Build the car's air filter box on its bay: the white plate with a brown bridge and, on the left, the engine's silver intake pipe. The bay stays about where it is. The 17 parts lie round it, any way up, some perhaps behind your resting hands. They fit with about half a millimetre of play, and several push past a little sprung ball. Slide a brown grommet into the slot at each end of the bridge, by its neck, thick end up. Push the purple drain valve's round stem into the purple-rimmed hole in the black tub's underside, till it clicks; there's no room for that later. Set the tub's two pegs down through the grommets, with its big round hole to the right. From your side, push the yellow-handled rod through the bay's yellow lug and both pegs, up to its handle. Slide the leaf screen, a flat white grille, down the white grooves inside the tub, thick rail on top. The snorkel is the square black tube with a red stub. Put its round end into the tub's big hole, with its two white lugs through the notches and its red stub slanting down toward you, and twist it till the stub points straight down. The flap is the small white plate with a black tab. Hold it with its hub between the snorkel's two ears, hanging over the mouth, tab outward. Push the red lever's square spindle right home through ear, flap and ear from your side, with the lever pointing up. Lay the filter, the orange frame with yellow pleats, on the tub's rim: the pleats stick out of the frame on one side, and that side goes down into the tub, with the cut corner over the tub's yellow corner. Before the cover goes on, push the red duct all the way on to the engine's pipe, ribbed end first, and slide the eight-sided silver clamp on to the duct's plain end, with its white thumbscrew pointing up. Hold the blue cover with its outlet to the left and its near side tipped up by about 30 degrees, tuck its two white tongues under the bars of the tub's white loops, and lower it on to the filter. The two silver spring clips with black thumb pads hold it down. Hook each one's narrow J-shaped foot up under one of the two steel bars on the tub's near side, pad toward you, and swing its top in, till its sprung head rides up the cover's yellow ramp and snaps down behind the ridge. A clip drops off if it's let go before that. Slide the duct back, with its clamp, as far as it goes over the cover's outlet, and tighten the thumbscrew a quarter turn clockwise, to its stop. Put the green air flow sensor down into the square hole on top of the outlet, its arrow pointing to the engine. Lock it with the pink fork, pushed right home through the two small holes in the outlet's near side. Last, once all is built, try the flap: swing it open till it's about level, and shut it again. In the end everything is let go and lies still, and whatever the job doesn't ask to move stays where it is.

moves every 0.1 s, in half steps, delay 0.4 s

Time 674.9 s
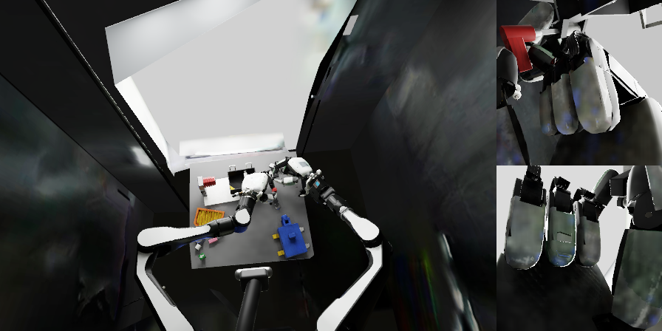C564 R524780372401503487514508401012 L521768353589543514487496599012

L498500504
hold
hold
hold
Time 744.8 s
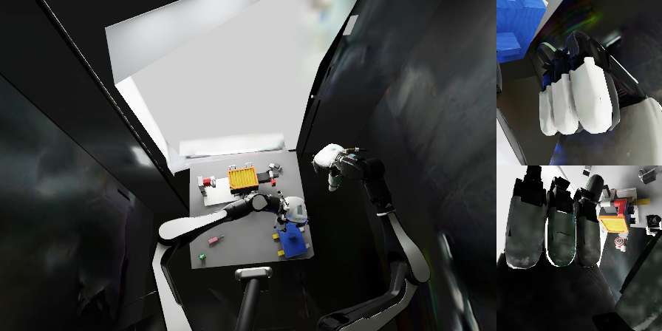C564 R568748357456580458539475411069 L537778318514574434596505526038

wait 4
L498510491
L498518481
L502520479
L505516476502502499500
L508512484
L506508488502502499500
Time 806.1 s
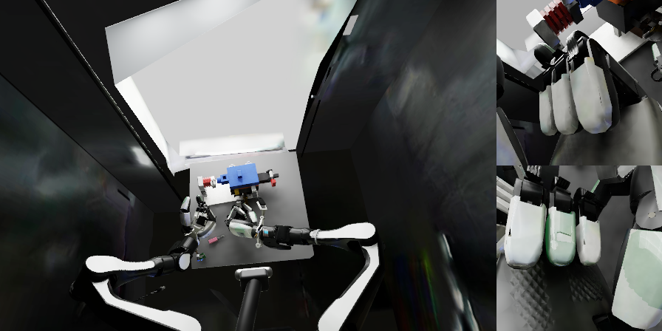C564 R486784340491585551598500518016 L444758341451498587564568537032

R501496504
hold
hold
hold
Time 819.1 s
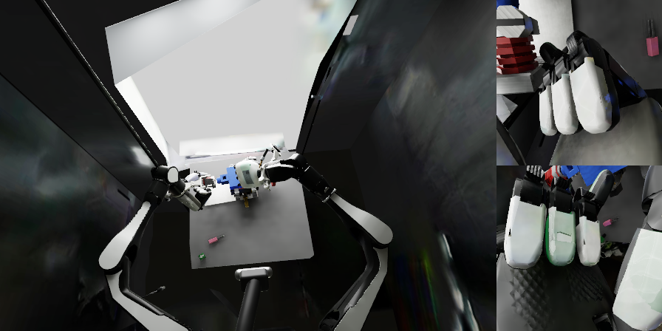C564 R504744359517598491599483499032 L455764359515566574512573433048

L501500502500500500460
L503498500500500500464
L503500500500500500469
L503500500500500500469
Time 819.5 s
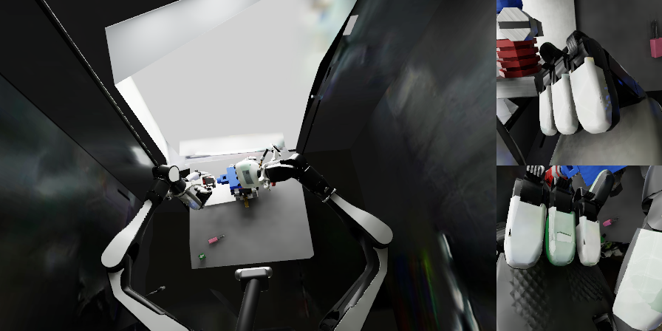C564 R504744359517598491599483499032 L455765360515566574513573433040

L503500500500500500469
hold
hold
hold
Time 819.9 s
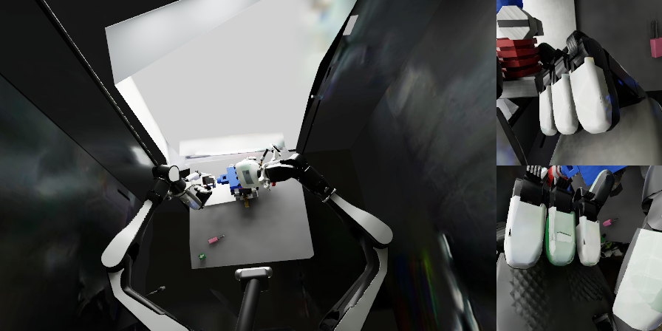C564 R504744359517598491599483499032 L455765360515566574512573433036

hold
L507502500499500496506
L513502500497500492500
L518498501
L521496502500502500500
L520496503
L520498503
L517498502
L516498501
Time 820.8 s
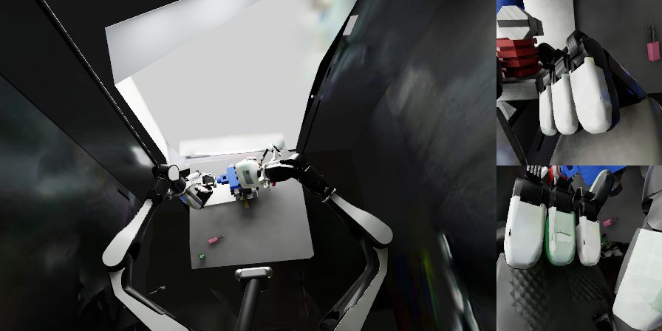C564 R504744359517598491599483499032 L456765360515567573515571431036

L517498502
L516500501
L514500502
L506500501
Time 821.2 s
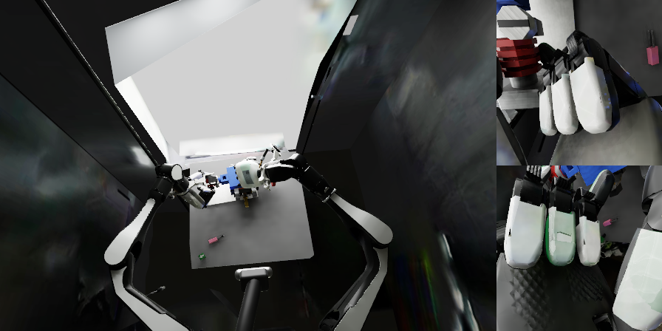C564 R504744359517598491599483499032 L458765361515567573514571432036

L502500499
hold
hold
hold
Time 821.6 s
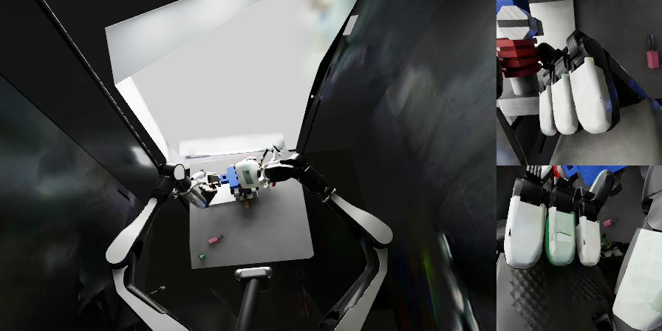C564 R504744359517598491599483499032 L460765361516567573514572432036

hold
L506498501
L512498499
L512498499
L509498498
L509500498
L506500498
L505502496
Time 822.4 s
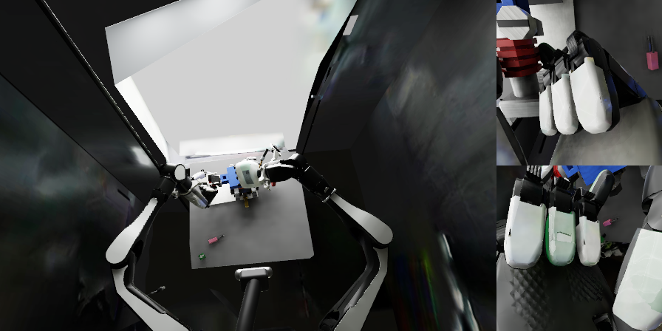C564 R504744359517598491599483499032 L461765361515567573514572432036

L505502496
L506500498
L506498498
L506500498
L506500498
L506500498
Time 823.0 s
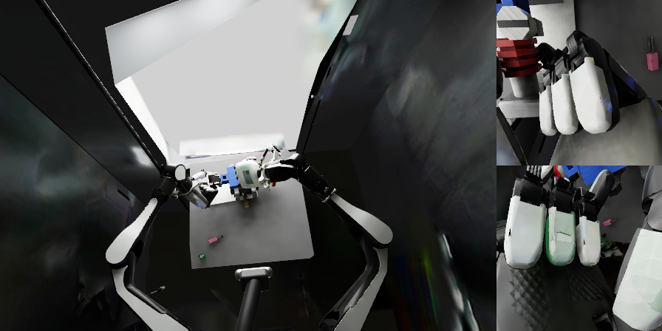C564 R504744359517598491599483499032 L461765361515566573514572432036

L506498498
L504498499
L506500498
L506500498
L506500498
L506498498
L506500498
L506500498500504500527
L506500498500504500527
L504500499499502498517
L500500500498500501511
L500500500498500501508
L500500500500500500506
L498500501500500500505
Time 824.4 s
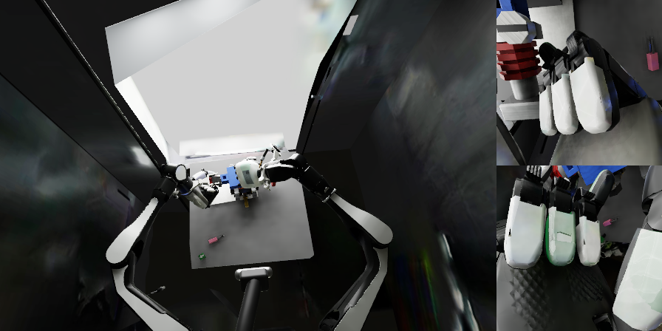C564 R504744359517598491599483499032 L462765361517566573513572432048

hold
hold
L489488488
L482476476500496500500
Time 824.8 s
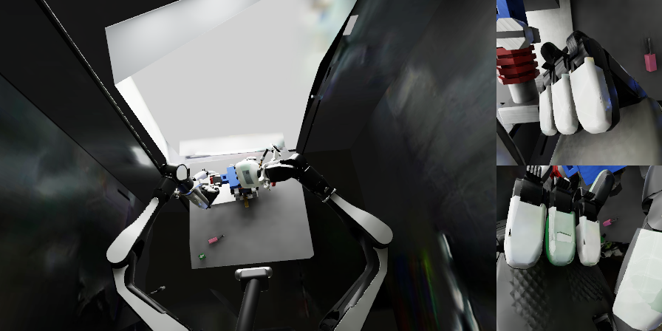C564 R504744359517598491599483499032 L463765360517566573513572431052

L485470466
L482470463
L489482476
L494494489
L496500498
hold
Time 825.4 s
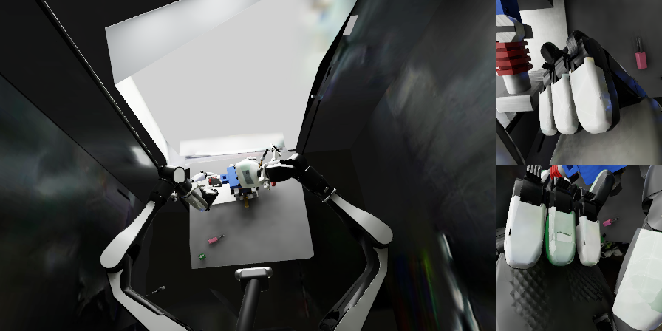C564 R504744359517598491599483499032 L461760356516566573514572432052

hold
hold
L489474496502498496500
L480448490506496491500
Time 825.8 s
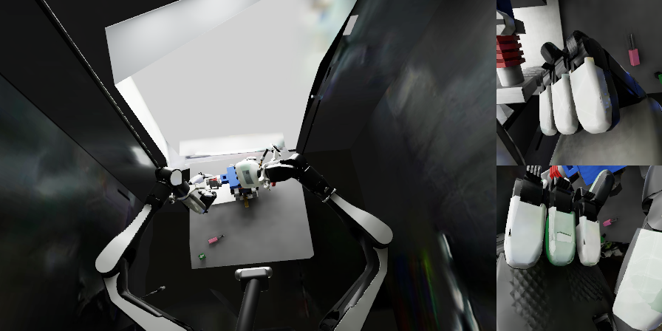C564 R504744359517598491599483499032 L461759354517566573514572432052

R482502499497498502500 L462442506507490490500
R463504498495496504500 L445452524506482491500
R456502498495496506500 L449462529504482492500
R442502496495496506490 L451466542501480492500
R430498497493496508490 L453470551501478492500
R439498499495494506494 L465476544502482493500
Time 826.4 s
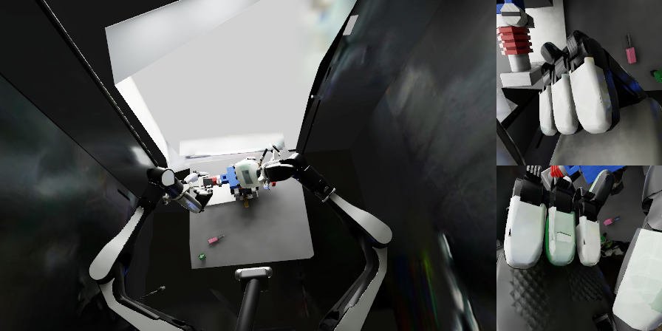C564 R502744359516598490599484500032 L457751355517563576519573435052

R436498495495494506500 L470478543502482493500
R436500495492494506500 L463478551504480492500
R442500496492496506500 L463480551505480494500
R438506494492494506500 L459478551505478494500
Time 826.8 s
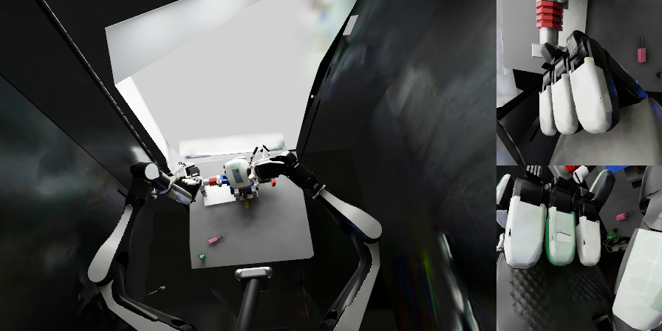C564 R490743359511598487599489504028 L445745363508561579533573440052

R438512494493494508500 L462476549505480494500
R444514495492494506500 L465478547505482494500
R465510497494496505500 L482486529504488495500
R477512500 L485488524504490495500
